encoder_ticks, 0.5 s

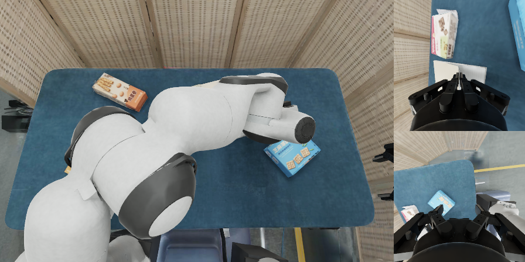R joints -9 -33 -17 -147 -9 114 25, 328 -424 318, -1 1 -100, -100 0 1, 85. L joints -19 38 -25 -103 68 132 -69, 568 -139 91, 49 23 -84, -76 -37 -54, 4. Camera 178 33 873, 35 4 -94, 14 -99 1
1940,1672,1856,377,1940,3346,2335,85,1830,2485,1762,876,2825,3547,1260,4

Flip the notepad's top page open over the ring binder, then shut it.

1940,1672,1856,377,1940,3346,2335,85,1880,2386,1691,835,2649,3520,1380,0
